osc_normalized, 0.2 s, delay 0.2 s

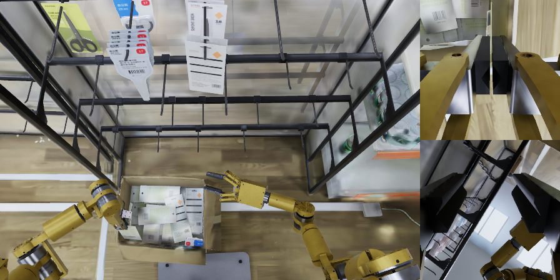R 413 -45 522, 37 90 -22, -82 21 -53, 43. L 277 301 402, -19 0 -98, -97 14 19, 2. Camera 68 -50 1909, 35 -1 -94, -5 -100 -1

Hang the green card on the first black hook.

[-0.054, 0.188, 0.002, -0.030, -0.097, 0.071, 0.02, 0.000, 0.000, 0.000, 0.000, 0.000, 0.000, 1.00]
